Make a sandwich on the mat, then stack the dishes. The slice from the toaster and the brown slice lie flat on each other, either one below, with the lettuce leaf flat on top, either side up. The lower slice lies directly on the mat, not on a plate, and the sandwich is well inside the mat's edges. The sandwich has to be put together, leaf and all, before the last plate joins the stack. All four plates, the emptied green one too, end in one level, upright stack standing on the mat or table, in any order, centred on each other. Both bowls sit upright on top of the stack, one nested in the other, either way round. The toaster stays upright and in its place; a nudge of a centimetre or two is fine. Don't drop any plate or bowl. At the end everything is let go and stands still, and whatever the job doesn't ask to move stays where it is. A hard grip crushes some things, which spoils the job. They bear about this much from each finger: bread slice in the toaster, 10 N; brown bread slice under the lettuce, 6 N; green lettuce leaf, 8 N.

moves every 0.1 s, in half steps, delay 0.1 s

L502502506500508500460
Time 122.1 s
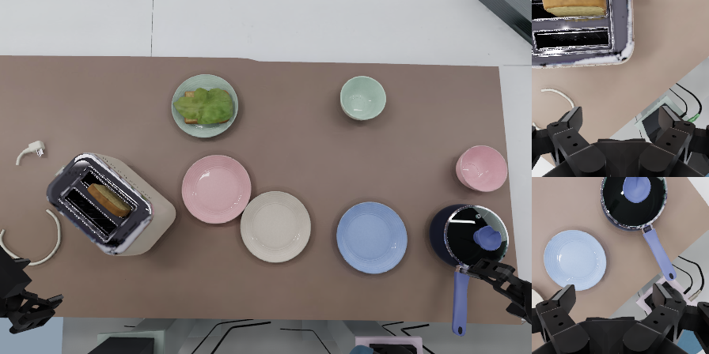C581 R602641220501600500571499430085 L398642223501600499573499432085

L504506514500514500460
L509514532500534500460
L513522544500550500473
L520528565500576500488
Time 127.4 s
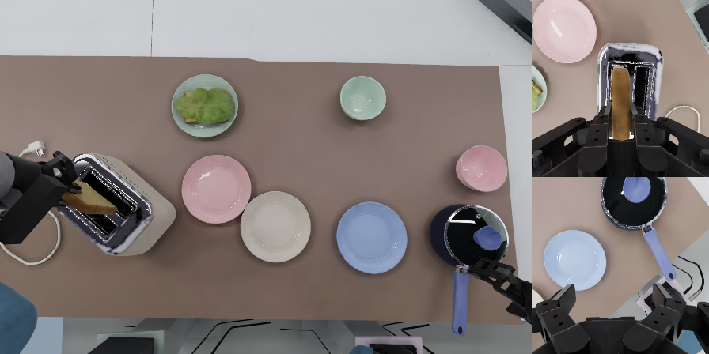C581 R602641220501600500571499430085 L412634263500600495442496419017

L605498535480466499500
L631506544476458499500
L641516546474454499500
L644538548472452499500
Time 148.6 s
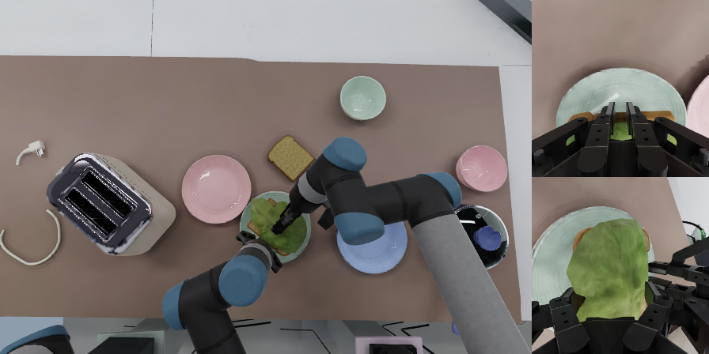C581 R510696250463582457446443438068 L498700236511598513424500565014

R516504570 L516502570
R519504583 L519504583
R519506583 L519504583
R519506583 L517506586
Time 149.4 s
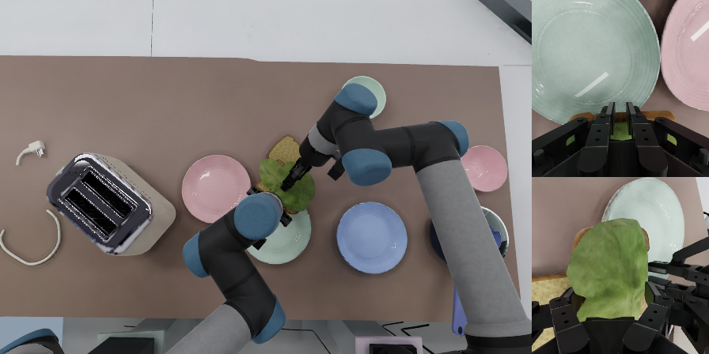C581 R516695278463582457446443437068 L505699264512598514424500565014

R521510583 L519506585
R518510581 L517508584
R518510581 L516508580
R514520560 L512520560
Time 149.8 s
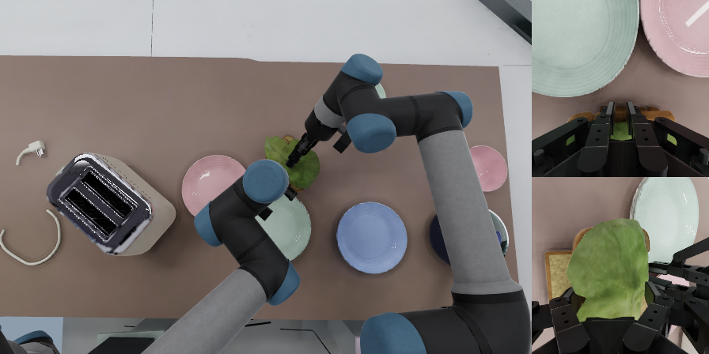C581 R520696295463582457446443437068 L509699281512598514424500565014

R509532540 L507530540
R504542516 L502542516
R502544508 L500542508
R500542500 L500542500
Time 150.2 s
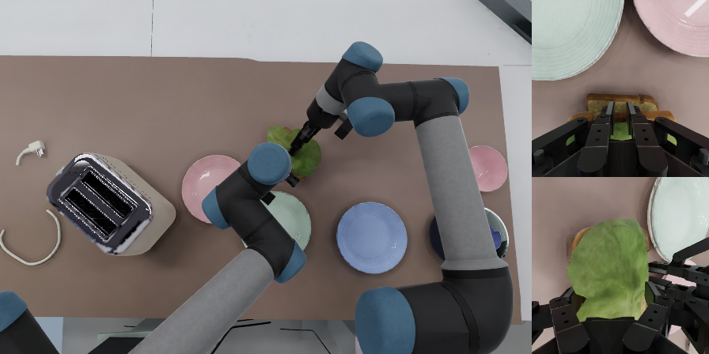C581 R521700301463582457447443437068 L510703286512598514424500565014

R500542498 L498540498
R504530502 L494528494
R506520506 L492516490
R508510508 L488508486
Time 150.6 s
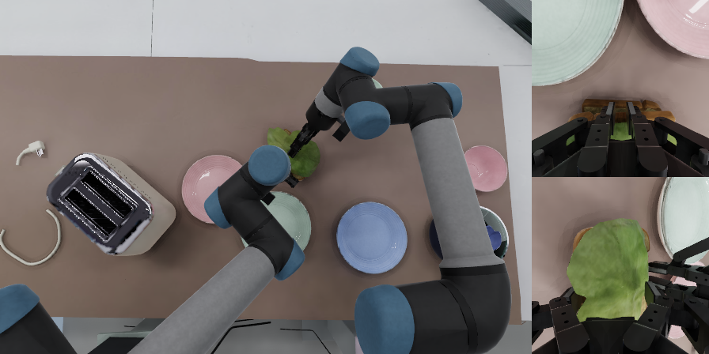C581 R521704301463582457447443437068 L509708286512598514424500565014

R510510510 L488506484
R514506514 L485502482
R519502517 L485498480
R519496517 L483494480
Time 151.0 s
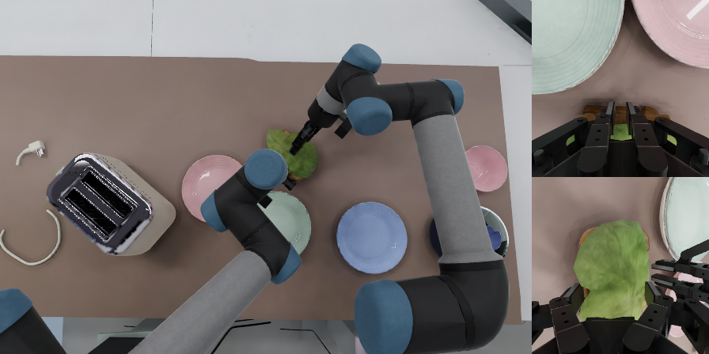C581 R523704303463582457447443437068 L508708284512598514424500565014

R516496516 L485492480
R510502510 L490496486
R508506506 L494502490
R506510502 L496506494
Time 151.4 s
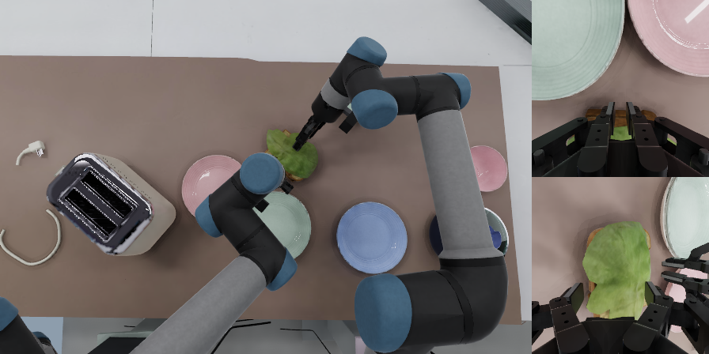C581 R524702305463582457447443437068 L506706282512598514424500565014

R504510502 L496506494
R504510502 L496506496
R504510502 L496506496
R504506500 L498504496
R502504500 L498504496
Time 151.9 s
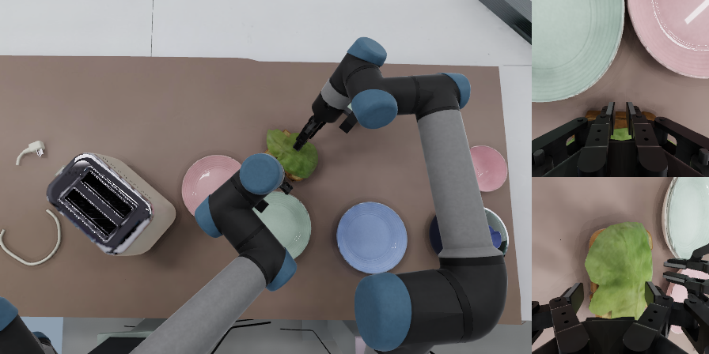C581 R525703305463582457447443438068 L506706282512598513424500565014

hold
hold
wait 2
R502490502 L498488498
R502478504 L498478498
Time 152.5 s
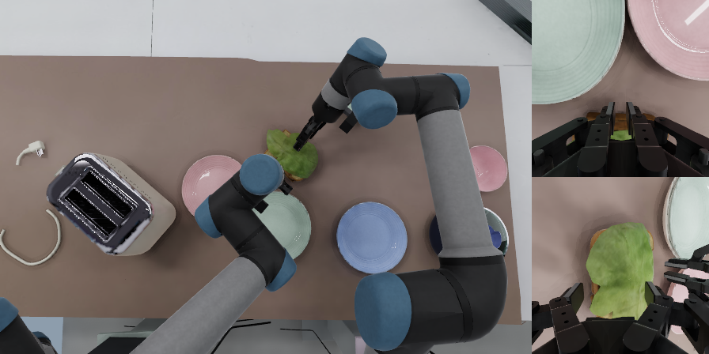C581 R525703305463582457446443438068 L506706281511598513424500565014

R508448506 L490446492
R514430506 L486426486
R536432489498488502460 L455414471512518512500
R553452470498478502460 L431424462525536521500
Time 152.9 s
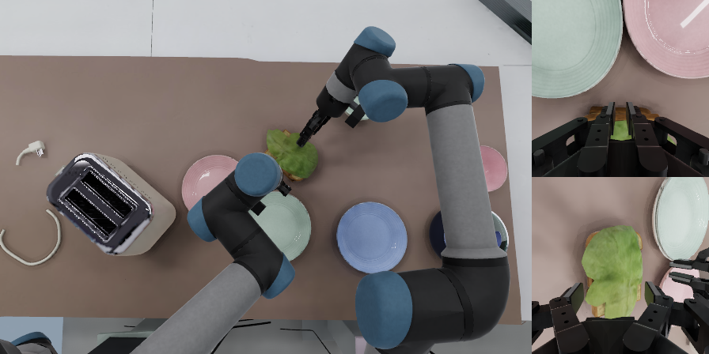C581 R527694306463582456447443437068 L503697279511598514425499566014

R582470441498462502460 L398430449539554533500
R600476423500454500470 L388432443543558535500
R617486408498446500484 L380434440545562539500
R619492406498446500495 L384434439543562539500
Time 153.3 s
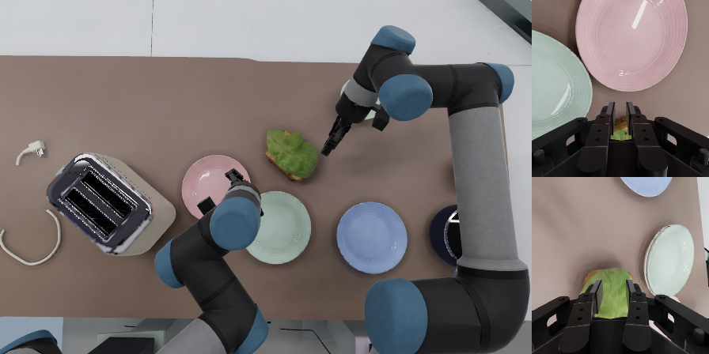C581 R542689295474581448463441428025 L485684270499594534452469582014

R617516408498446502500 L400444449539554533500
R611534411498446502500 L417452456533546527500
R594546425498452502500 L445468472523532517500
R578542438498460500500 L461478481514522514500
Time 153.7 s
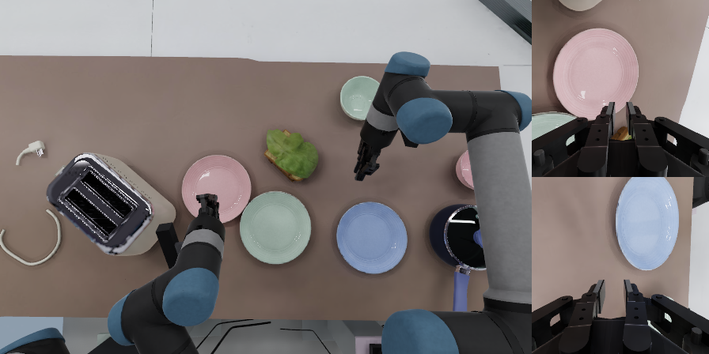C581 R563693279493580440490440421023 L467675261496583556488444582014

R551530458500474500500 L484490492506510506500
R535518471500482500500 L494496498
R514504488500492500500
R506500494
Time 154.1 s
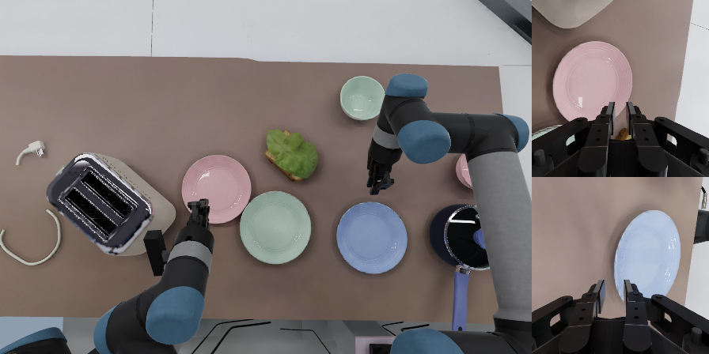C581 R572699272503580439503439421023 L464673259497580560496440580014

R500496498
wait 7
R500510492
R500522484
R501540472
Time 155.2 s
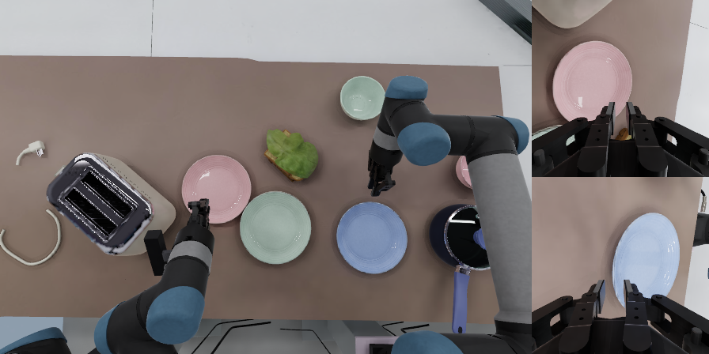C581 R573700270503579439504439421023 L464673259497580560496440580014

R501548466
R501544468
R501534476
R502524484
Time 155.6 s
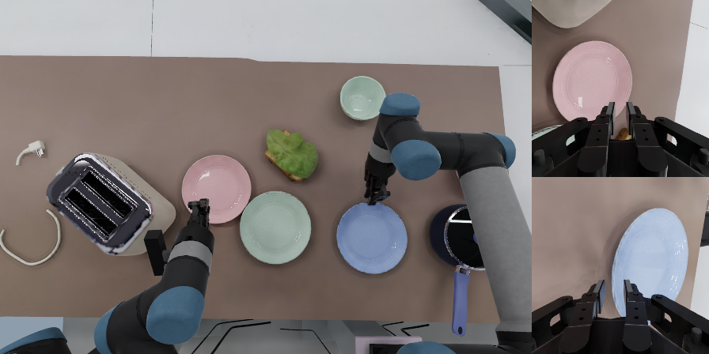C581 R573708265503579439504439421023 L464673259497580560496440580014

R502520486
R502512492
R502506496
R502502500500500500478
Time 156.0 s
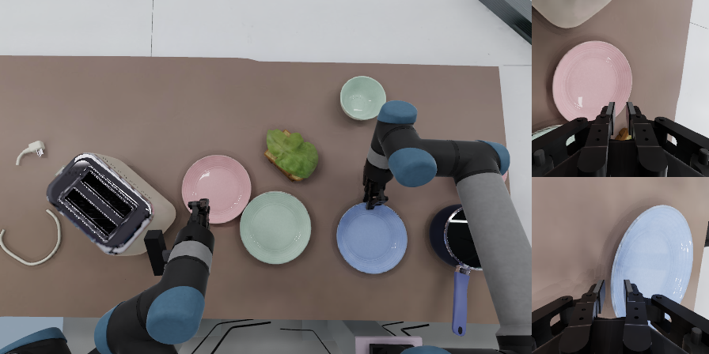C581 R573711263503579439504439421023 L464673259497580560496440580014

R502500500500500500478
R502500500500500500478
R502500500502502500493
R500500500500500500495
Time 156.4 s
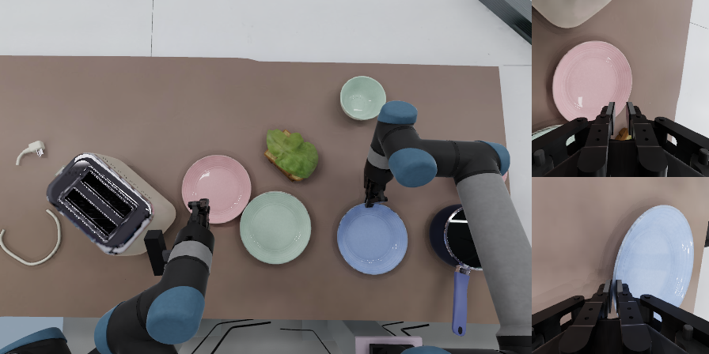C581 R573711263503579439504439421005 L464673259497580560496440580014

R500500500500500500495
R500500502500500500495
hold
hold
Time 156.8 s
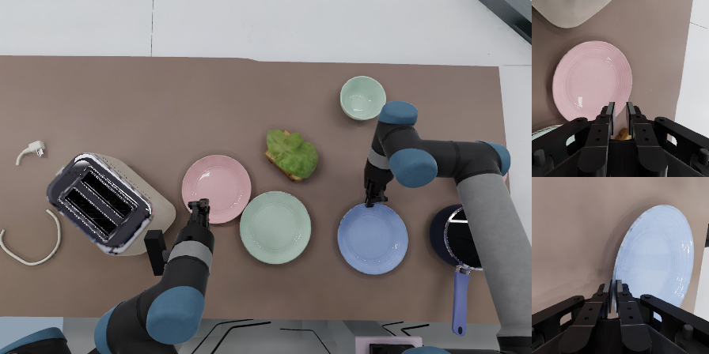C581 R573711263503580440504439420005 L464673259497580560496440580014

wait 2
R498490500
R498478500
R486454498500512500495
R472438499500522500495
R440416496502546500495
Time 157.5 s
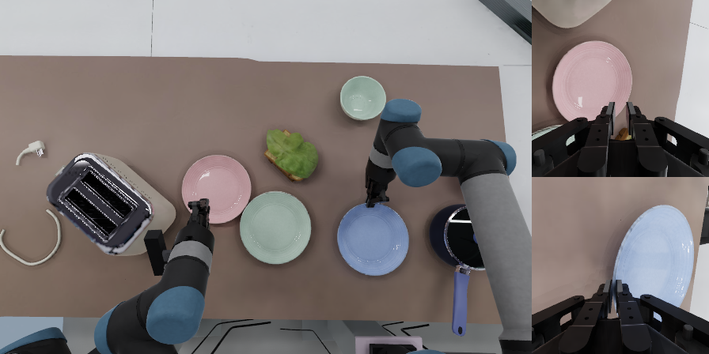C581 R571704262499579439499439421005 L464673259497580560496440580014

R420406494502562500495
R396414493502576500495
R386432493502576500495
R372468492502578500495
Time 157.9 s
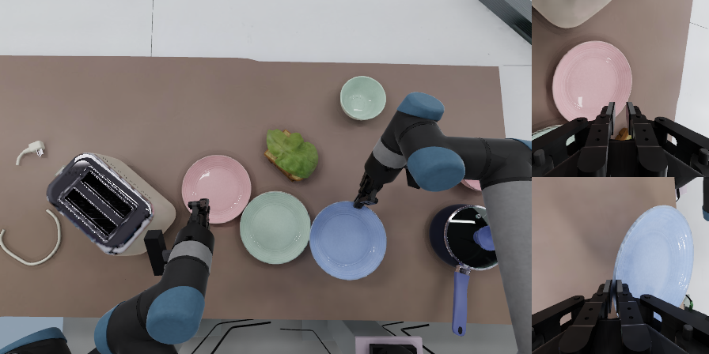C581 R557691261478580444470440426005 L464673259497580560496440580014

R362494490502578500495
R376514490500568500495
R394518491500558500495
R430516492500538500495
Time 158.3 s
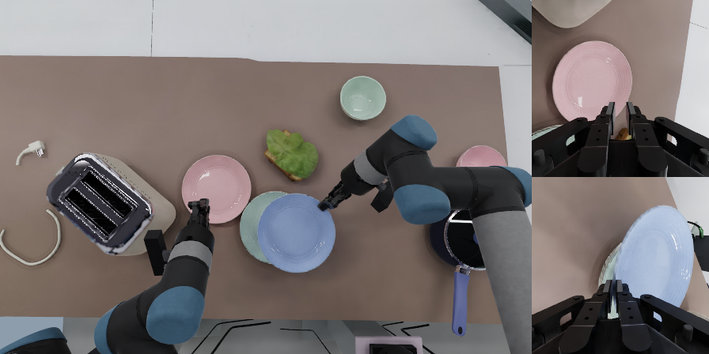C581 R534690260455580460440440447005 L464673259497580560496440580014

R450510494500526500495
R478502497500510500495
R490500498
hold
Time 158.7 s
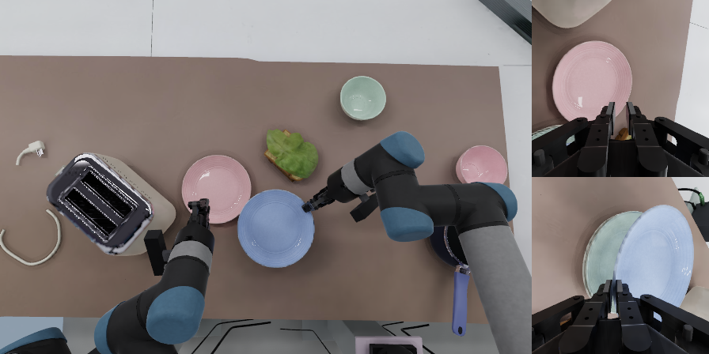C581 R526692259450580468432440457005 L464673259497580560496440580014

hold
R498508500
R500518502
R500536502496500500495
R500548504494500500495
R500546504
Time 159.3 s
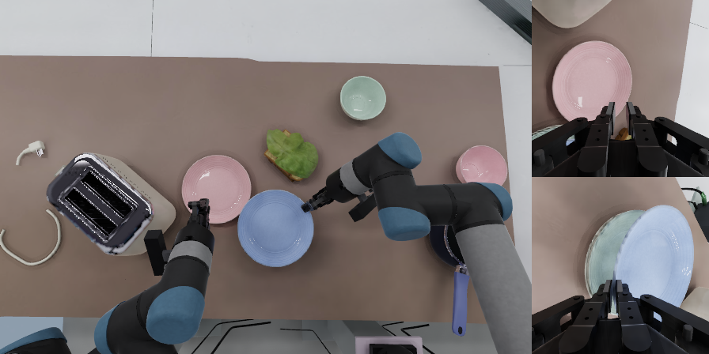C581 R526695259450580467433440457005 L464673259497580560496440580014

R502538502
R502526500
R502524500
R502516502
